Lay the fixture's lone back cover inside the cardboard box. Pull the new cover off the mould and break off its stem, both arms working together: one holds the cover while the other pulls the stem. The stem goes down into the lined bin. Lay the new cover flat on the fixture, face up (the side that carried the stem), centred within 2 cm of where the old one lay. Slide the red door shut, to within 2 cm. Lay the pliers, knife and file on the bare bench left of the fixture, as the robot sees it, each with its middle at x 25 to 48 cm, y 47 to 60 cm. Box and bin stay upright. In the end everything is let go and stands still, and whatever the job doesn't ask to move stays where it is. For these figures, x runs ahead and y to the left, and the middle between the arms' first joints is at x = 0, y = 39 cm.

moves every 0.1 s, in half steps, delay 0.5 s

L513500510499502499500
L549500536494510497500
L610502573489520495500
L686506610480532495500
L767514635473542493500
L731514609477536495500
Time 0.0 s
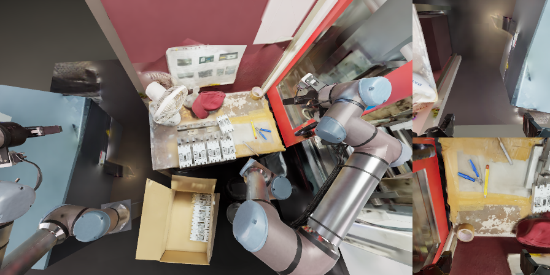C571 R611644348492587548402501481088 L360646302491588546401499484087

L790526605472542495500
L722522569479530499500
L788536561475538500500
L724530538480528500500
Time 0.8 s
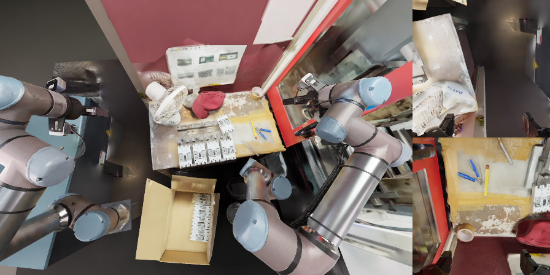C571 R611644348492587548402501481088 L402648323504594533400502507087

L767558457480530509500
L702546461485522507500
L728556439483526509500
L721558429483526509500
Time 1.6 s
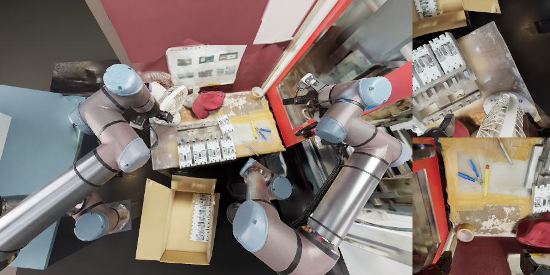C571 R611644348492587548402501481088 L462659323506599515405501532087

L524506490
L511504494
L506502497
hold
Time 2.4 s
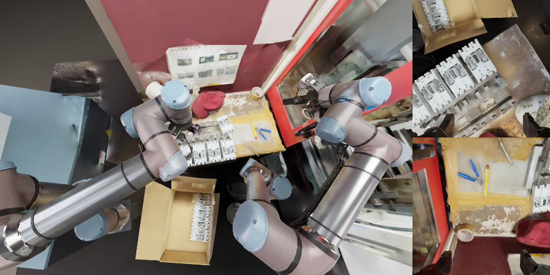C571 R611644348492587548402501481088 L489666314503600508409500541087

L536508523499488499500
L576522548497476497500
L622542578494458497500
L665568606493444499500
L698600626491430497500
L659588603493444499500
L667616609493438499500
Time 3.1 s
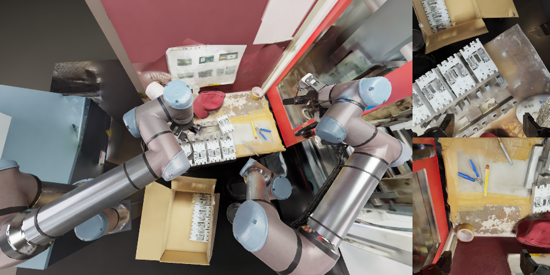C571 R611644348492587548402501481088 L491666315503600508408500540087

L669644613492432500500
L633622589494446500500
L638648594493440502500
L630664590493440502500
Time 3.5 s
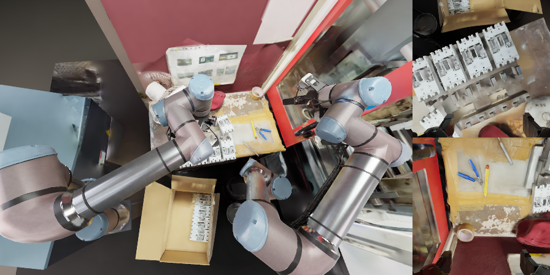C571 R611644348492587548402501481088 L509673326503600506402501520087

L626676585493438502500
L609670574493444502500
L580638558496454501500
L550596537497470500500
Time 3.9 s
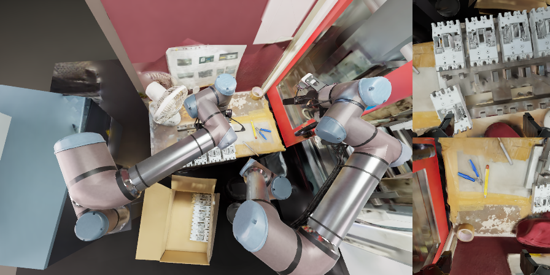C571 R611644348492587548402501481088 L528688339502600503400502495087

L527558524499482501500
L513532512500490500500
L506516508
L501508504
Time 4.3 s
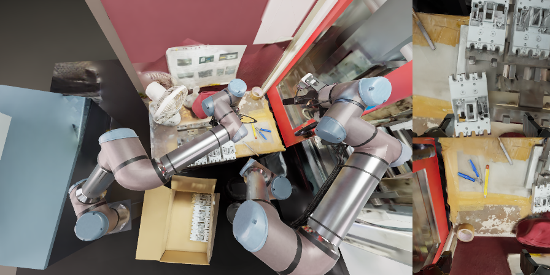C571 R611644348492587548402501481088 L544707349500600501404501471087

L500504503
hold
hold
hold
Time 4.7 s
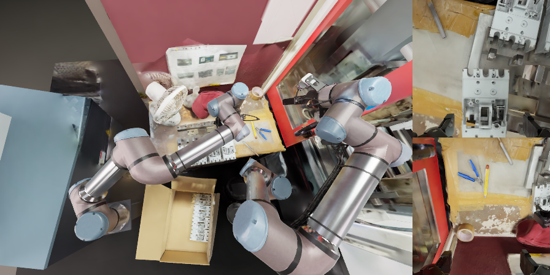C571 R611644348492587548402501481088 L548716352500600500408500461087

hold
hold
hold
hold
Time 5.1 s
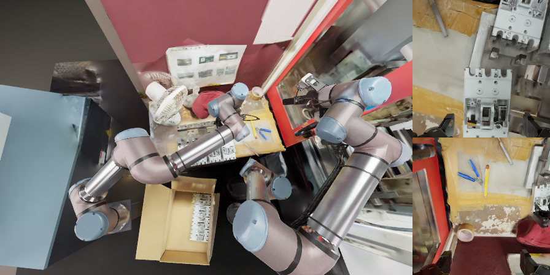C571 R611644348492587548402501481088 L549717352500600501408500460087

hold
L500496500
L503508497500502500500
L504520496500504500500
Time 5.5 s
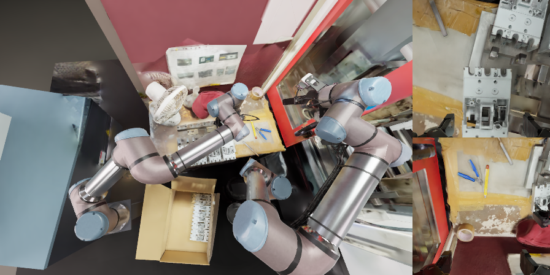C571 R611644348492587548402501481088 L549717352500600500408500460087

L506530494500506500500
L507528496500506500500
L507536496
L507540496
L504548496
L503552497
L503554497
L503556497
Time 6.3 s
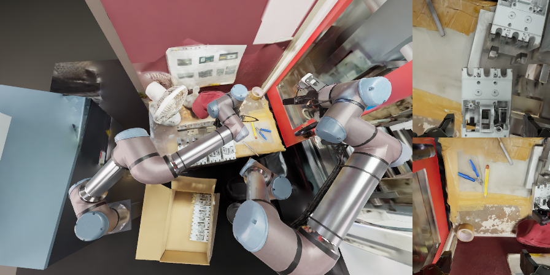C571 R611644348492587548402501481088 L549719352500600500407500462087

L503546497
L503534497500500500460
L503524497500500500460
L501516499500500500460
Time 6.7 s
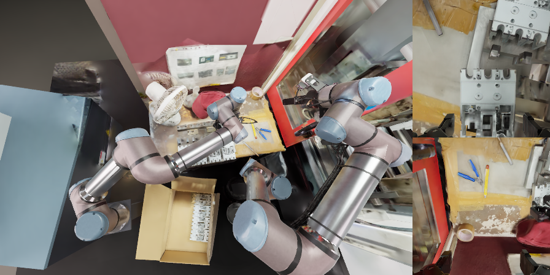C571 R611644348492587548402501481088 L549724352500600500407500463087

L501510499
L501508499499500501460
L500508497499500501460
L500508497499500501460
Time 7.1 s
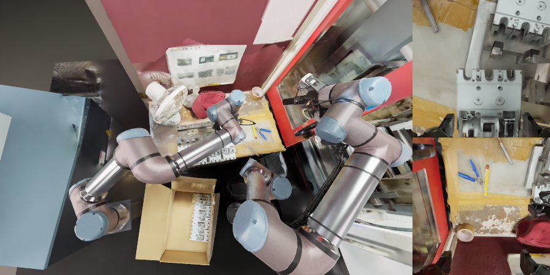C571 R611644348492587548402501481088 L549729352500600500407500463087

L500508497499500501460
L500508497
L500508497
L500508497
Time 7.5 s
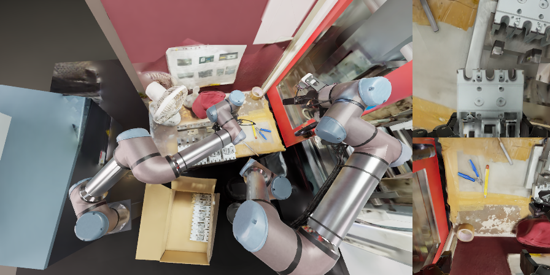C571 R611644348492587548402501481088 L549729352500600501407501463075

L500508497
L500496497
L500484497
L500472497
L501460499
L503458500
L503452500
L503448500
L503444500
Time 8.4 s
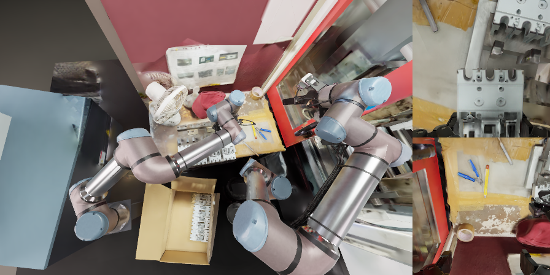C571 R611644348492587548402501481088 L549729352500600500407500463075

L503442500
L503446500
L503458500
L503470500
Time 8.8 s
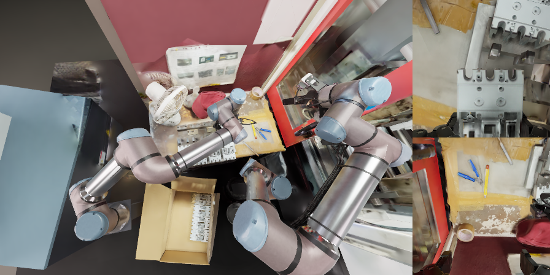C571 R611644348492587548402501481088 L549726352499600500407499463075

L503478500
L503484500
L501488499
L501494499
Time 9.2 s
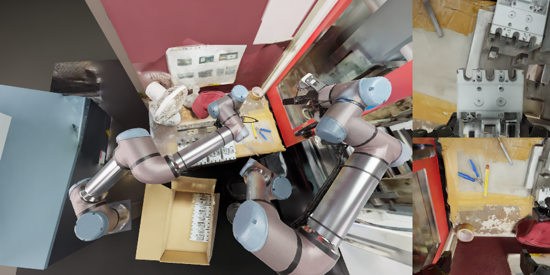C571 R611644348492587548402501481088 L549720352499600500407499463075

hold
hold
hold
L500504500
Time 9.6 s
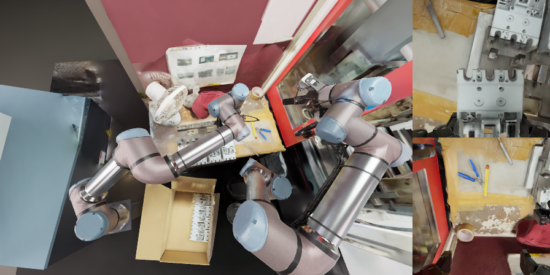C571 R611644348492587548402501481088 L549717352499600500407499463075

L500506500
hold
hold
L500500494500502500490
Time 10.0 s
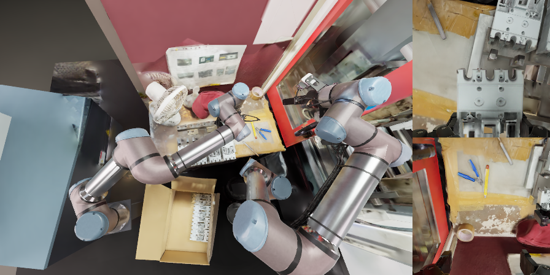C571 R611644348492587548402501481088 L549716352500600500407500463075

L501492482500510500490
L502480460500520500490
L502462435500532500490
L498448407500546500490
L491438377500558500490
L482430352500570500490
L469424328501582499490
L451424309501590499490
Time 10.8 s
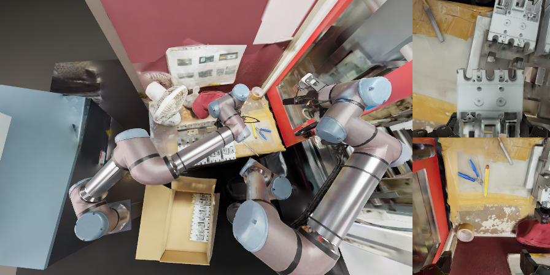C571 R611644348492587548402501481088 L549716349500600500406500466075

L433428293501598499490
L411436284500604500490
L391448279500610500490
L370460277500612500490
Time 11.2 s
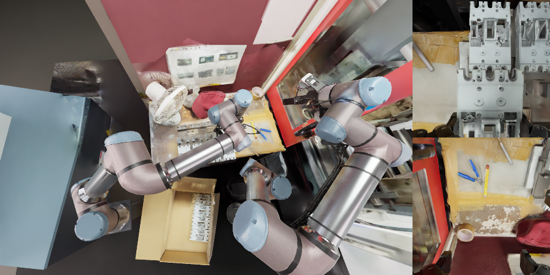C571 R611644348492587548402501481088 L549710336499600500401499488075

L395474332500586500490
L381486338500586500490
L367498344500588500490
L347510339500594500490
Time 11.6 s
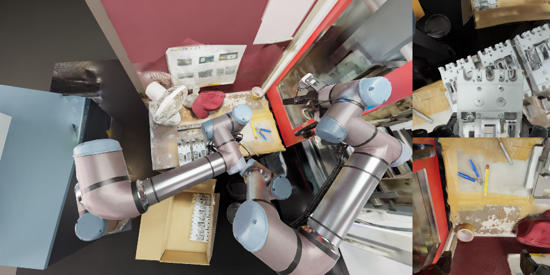C571 R611644348492587548402501481088 L542701312500600500404500528075

L332522338500598500490
L325534348500598500490
L326544363500594500490
L335550383500588500490
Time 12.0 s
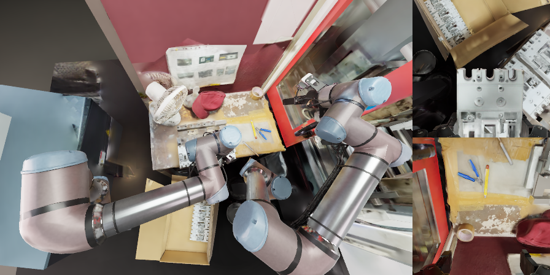C571 R611644348492587548402501481088 L528697288500600500423500564075

L350552402500578500490
L370550422500566500490
L394544440500554500490
L423534459500538500490
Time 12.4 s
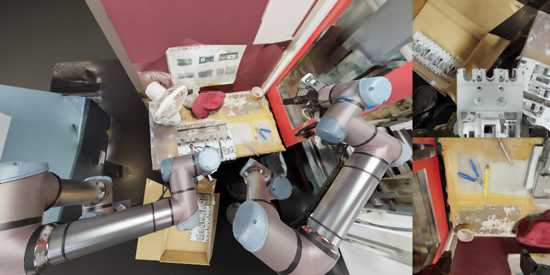C571 R611644348492587548402501481088 L509699269500600500454500589075

L450522474500524500490
L471514486500514500490
L487506493500508500490
L494502497
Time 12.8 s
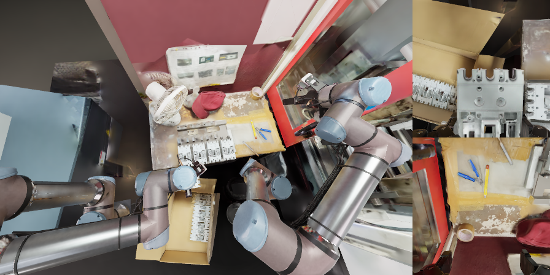C571 R611644348492587548402501481088 L491705256500600500486500599075

hold
hold
hold
L501504490500506500490
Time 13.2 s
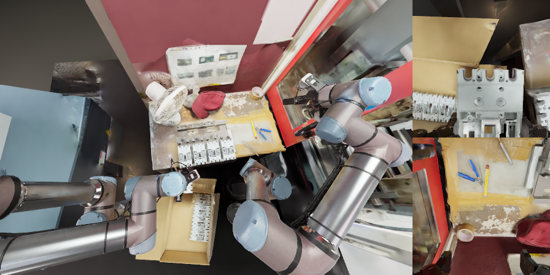C571 R611644348492587548402501481088 L483708252500600500498500600075

L506518462500524500490
L510538421500550500490
L512562372500582500490
L504584329500612500490
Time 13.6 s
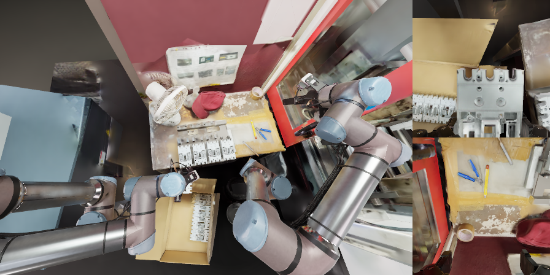C571 R611644348492587548402501481088 L483708252500600500500500600075

L491600294500638500490
L470612274500658500490
L446616270500670500490
L450590324500632500490
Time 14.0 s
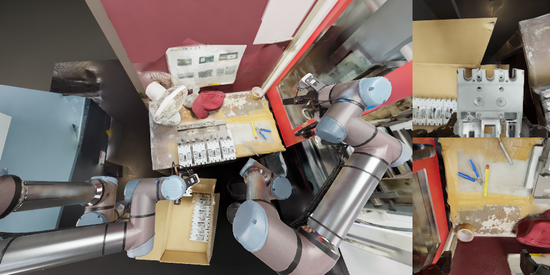C571 R611644348492587548402501481088 L483710247500600500509500600075

L435586337499632499490
L425582356499626499490
L417578367500624500490
L419570386500614500490
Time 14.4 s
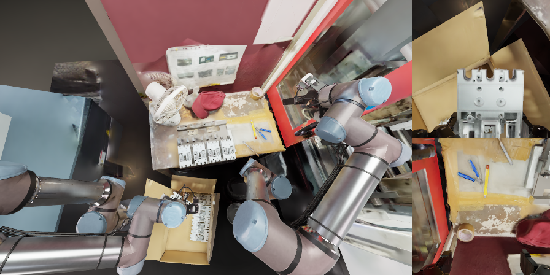C571 R611644348492587548402501481088 L483722224500600500559500581075

L433554414500588500490
L455536446500560500490
L474522469500534500490
L487510485500518500490
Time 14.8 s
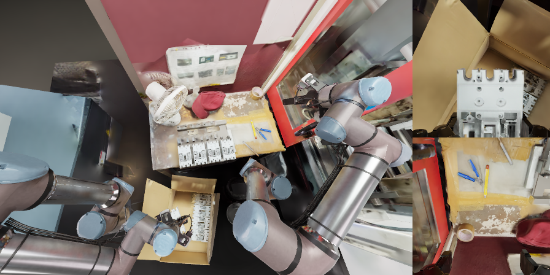C571 R611644348492587548402501481088 L476733203500600500594500535075

L493506493500508500490
L497502497
hold
hold
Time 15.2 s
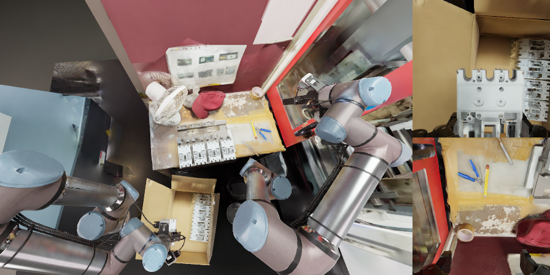C571 R611644348492587548402501481088 L467740191500600500600500496075

hold
hold
L503502497
L510512493
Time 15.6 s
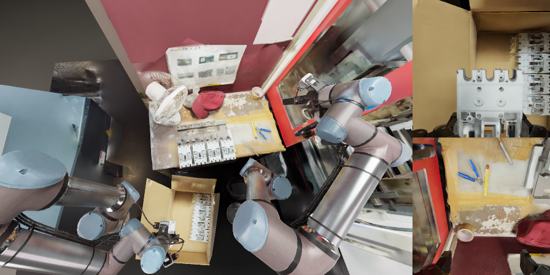C571 R611644348492587548402501481088 L466741190500600500599500490075

L522526485
L535546478
L548568471
L556590465
L562614462500498500490
L563636463
L560656469
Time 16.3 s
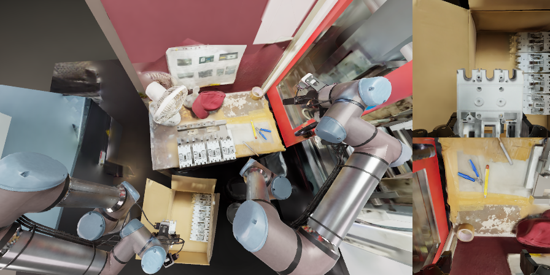C571 R611644348492587548402501481088 L467742189500600500599500490075

L553674476500496500490
L544686486
L530694498
L516696510
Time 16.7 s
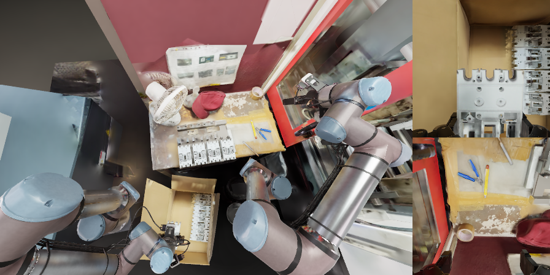C571 R611644348492587548402501481088 L473752185500600500599500490075

L500692520
L489680528500498500490
L479664533
L475642534
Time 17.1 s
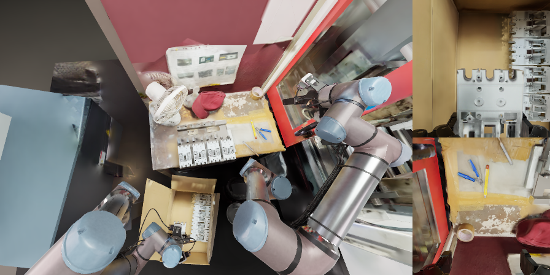C571 R611644348492587548402501481088 L480772182500600500600500491075

L475614532
L478584526
L485554519
L492532511
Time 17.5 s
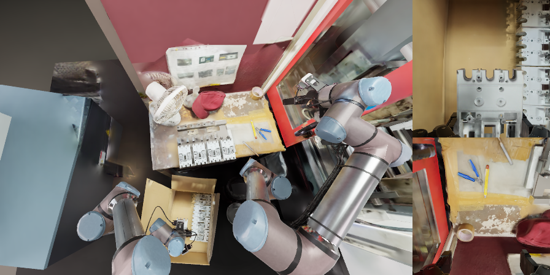C571 R611644348492587548402501481088 L481795183500600500600500492075

L496518507
L499510504
L499506501
hold
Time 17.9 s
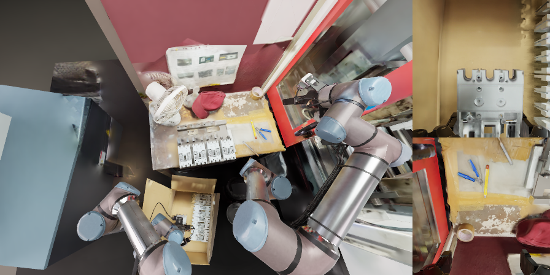C571 R611644348492587548402501481088 L478809187500600500600500492075

hold
L500512500
L500524500
L500534500
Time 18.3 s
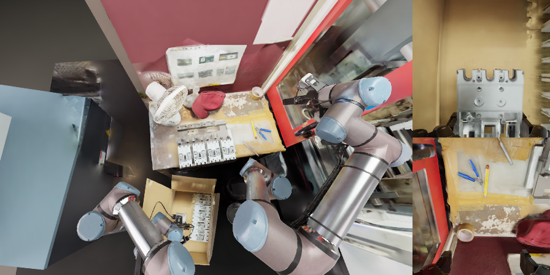C571 R611644348492587548402501481088 L477812187500600500600500492075

L500542500
L500536500
L500530500
L500524500
